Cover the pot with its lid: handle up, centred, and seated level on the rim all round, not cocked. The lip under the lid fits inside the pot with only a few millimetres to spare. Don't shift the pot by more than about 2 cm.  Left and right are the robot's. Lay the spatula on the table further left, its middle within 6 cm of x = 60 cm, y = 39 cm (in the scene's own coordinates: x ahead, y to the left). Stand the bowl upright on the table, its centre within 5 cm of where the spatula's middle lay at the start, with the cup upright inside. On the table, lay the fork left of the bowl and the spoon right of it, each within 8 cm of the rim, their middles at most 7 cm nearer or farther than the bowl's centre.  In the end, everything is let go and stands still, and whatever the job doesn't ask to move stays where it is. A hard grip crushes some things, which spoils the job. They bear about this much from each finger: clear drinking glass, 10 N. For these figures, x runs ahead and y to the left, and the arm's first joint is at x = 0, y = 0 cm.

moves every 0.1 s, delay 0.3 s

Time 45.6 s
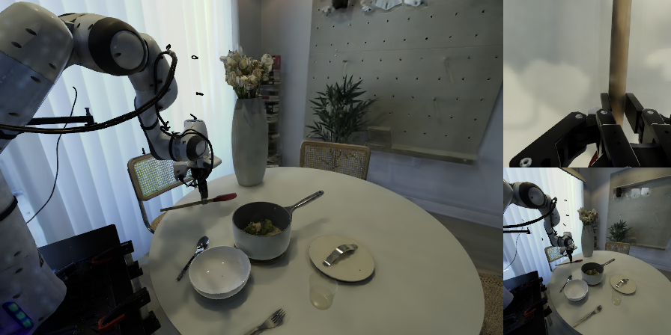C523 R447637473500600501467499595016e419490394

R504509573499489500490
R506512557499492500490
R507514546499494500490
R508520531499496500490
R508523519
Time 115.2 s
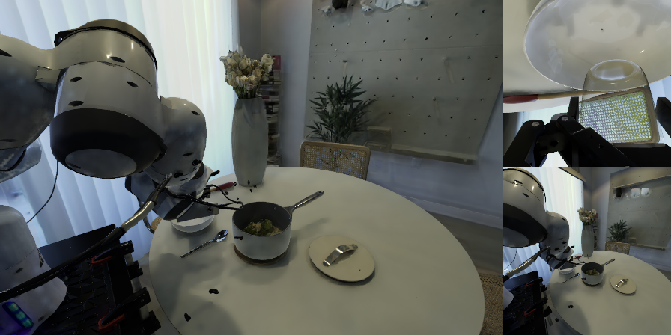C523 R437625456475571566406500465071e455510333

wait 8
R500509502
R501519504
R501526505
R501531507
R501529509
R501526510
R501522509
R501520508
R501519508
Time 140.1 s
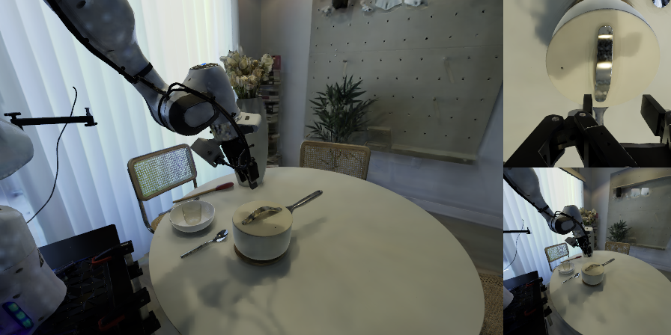C523 R497586415526595517446500584048e402459350

R501500502
R501500502
R501500502
R501500502
R501500502
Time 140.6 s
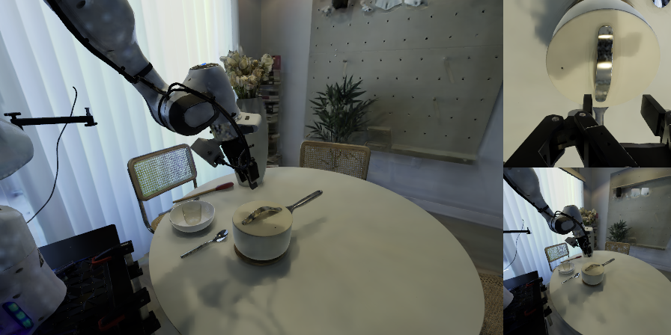C523 R497586415526595517446500584048e402459350

R501500502
R501500502
R501500501
R502500501
R501500501
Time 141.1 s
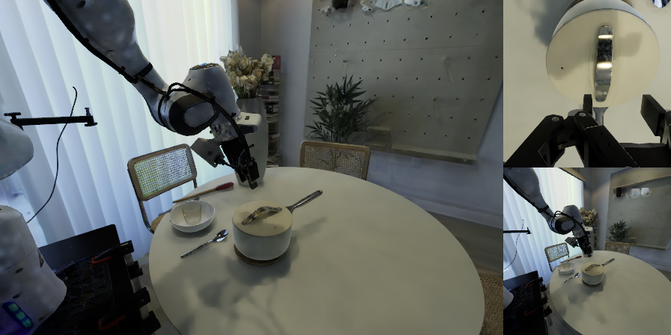C523 R497586415526595517446500584048e402459350

done
